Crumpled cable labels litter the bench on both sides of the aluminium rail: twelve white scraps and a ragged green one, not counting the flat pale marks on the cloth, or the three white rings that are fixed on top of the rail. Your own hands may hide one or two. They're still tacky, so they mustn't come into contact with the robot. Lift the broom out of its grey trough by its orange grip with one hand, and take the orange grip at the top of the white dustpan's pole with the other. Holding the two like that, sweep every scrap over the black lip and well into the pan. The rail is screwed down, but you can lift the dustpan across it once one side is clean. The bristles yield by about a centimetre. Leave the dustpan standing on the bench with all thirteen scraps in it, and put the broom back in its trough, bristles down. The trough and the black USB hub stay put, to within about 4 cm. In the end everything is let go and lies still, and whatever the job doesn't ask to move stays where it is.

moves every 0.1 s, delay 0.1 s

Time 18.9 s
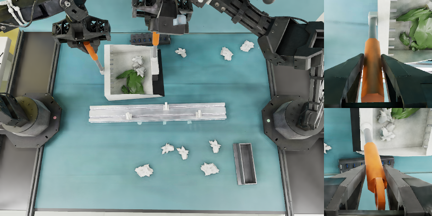C574 R499633347484599496402484491019 L443650340499600498600501506018

R540472513504496495490
R529477507503498497490 L502499501
R523479505503498500490
R521482505502498501490
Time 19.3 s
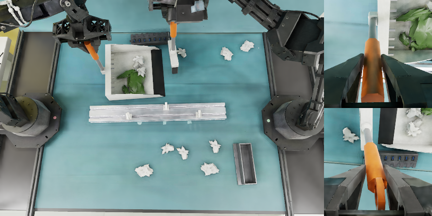C574 R509632352493600497401493487019 L444650340499600499600501506018

R520483506503498502490
R518483506503499502490
R515482505503499502490
R512483502503499503490
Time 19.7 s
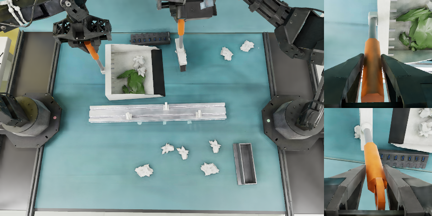C574 R514632354496600497401496485019 L444650340499600499600501506018

R511483501502499503490
R510483501502499503490
R510482502503499503490
R510483501503499502490
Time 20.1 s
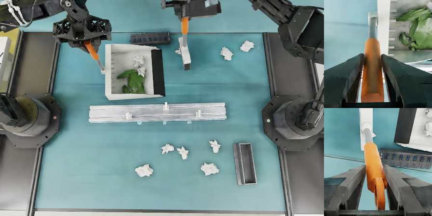C574 R517633355498600496401497483019 L444649340499600499600501506018

R507481500503499503490
R505482498502499504490
R504482498502500504490
R503482497502500504490
